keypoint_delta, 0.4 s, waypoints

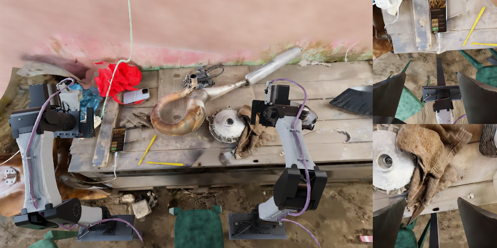R 315 801 479, 7 83 55, 99 0 -13, 87. L -391 668 361, 1 87 48, 100 0 -2, 87. Camera 981, -2 86 51, 100 2 0

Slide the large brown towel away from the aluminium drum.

R496521511511501507508500492
